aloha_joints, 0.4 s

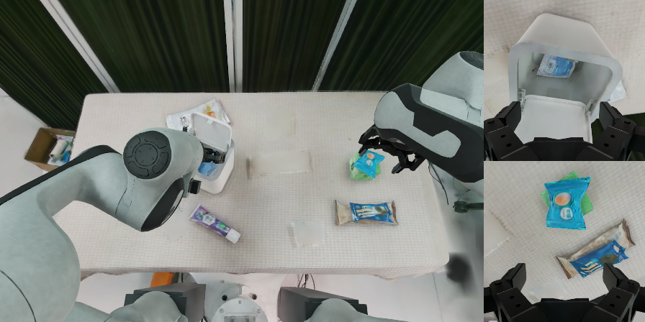R joints 3 -6 -16 -140 2 124 -29, 417 -336 193, -15 9 -98, -50 -87 0, 85. L joints -17 -23 4 -166 14 167 118, 416 135 212, 41 -7 -91, 17 98 0, 85. Camera 129 21 876, 37 1 -93, 4 -100 1
[-0.302, -0.408, 0.070, -2.906, 0.253, 2.923, 2.062, 1.00, 0.053, -0.108, -0.277, -2.444, 0.028, 2.168, -0.503, 1.00]

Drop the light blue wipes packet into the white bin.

[-0.373, -0.606, 0.111, -2.833, 0.189, 2.594, 2.115, 1.00, 0.053, -0.108, -0.277, -2.444, 0.028, 2.168, -0.503, 1.00]
